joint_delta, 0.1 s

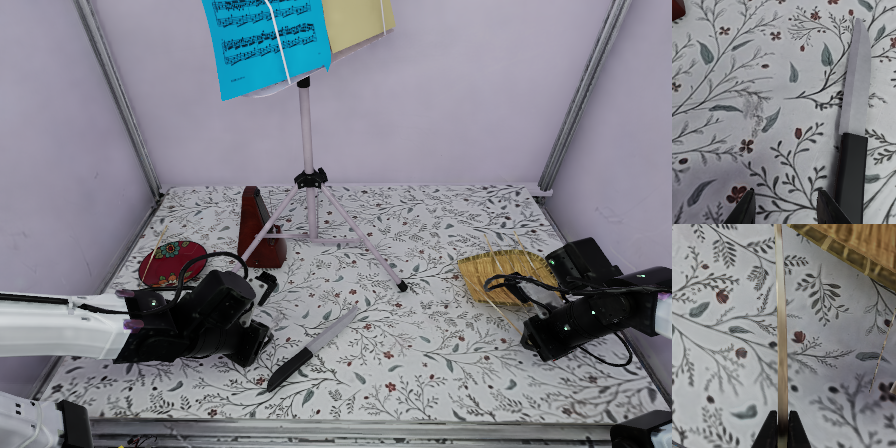R joints 18 59 33 -44 -5 -6, 198 -318 69, 31 19 -93, 42 -91 -4, 4. L joints -55 75 34 -13 -13 -21, 210 161 72, 52 -34 -78, -52 -85 2, 37. Camera -177 8 663, 76 2 -65, 2 -100 -2

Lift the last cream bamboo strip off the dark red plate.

R502517523522527530496 L572453476450522510499
